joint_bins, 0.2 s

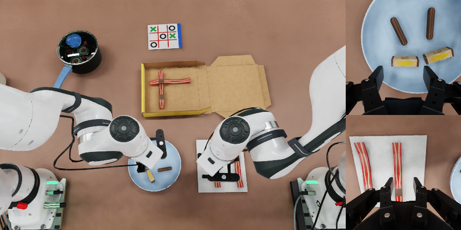R joints -9 23 79 -152 -42 150 -73, 81 -120 67, -3 1 -100, 1 100 1, 44. L joints -54 3 -22 -157 5 160 2, 106 140 62, 2 -1 -100, -99 -15 -2, 65. Camera -108 16 1032, 36 1 -93, 0 -100 -1

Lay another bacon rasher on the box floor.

128 127 128 128 130 128 126 127 128 129 128 128 129 128 128 189
